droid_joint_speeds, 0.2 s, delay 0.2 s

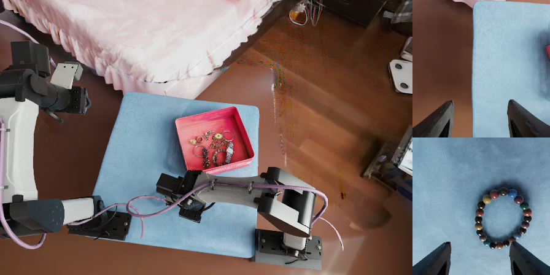R joints 77 108 69 -51 0 -1, 75 6 46, 0 -2 -100, 98 -21 0, 48. L joints 14 73 90 -79 7 11, 272 358 311, 47 -1 -88, 2 -100 2, 45. Camera -104 -30 908, 46 3 -89, 11 -99 2

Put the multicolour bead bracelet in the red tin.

[0.03, 0.12, -0.05, 0.18, 0.05, -0.04, 0.62, 0.00, 0.00, 0.00, 0.00, 0.00, 0.00, 0.50]
